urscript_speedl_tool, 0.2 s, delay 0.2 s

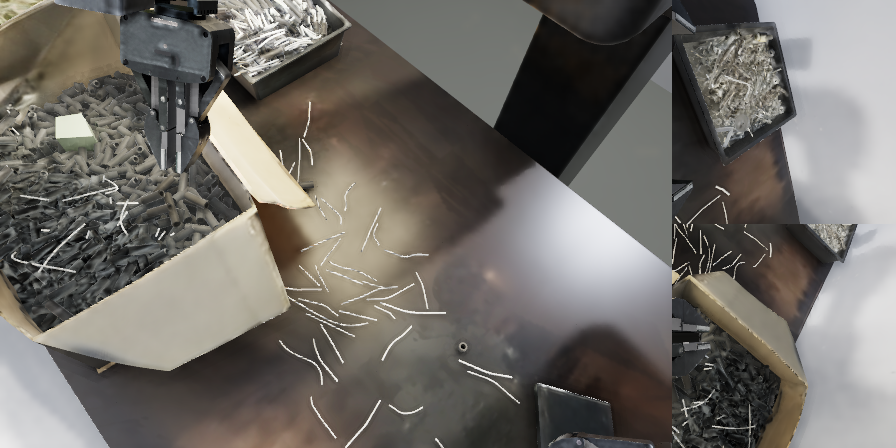R -148 402 282, -15 79 -59, -97 1 25, 9. L 177 478 -50, -73 58 -36, -43 2 90, 107. Camera 620, 0 89 46, 100 0 0

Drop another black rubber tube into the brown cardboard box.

speedl(in_tool([-0.033, 0.038, 0.055, -0.01, 0.00, 0.01]), a=5) # right
rq_move(255) # right
speedl(in_tool([0.000, 0.000, 0.000, 0.00, 0.00, 0.00]), a=5) # left
rq_move(0) # left
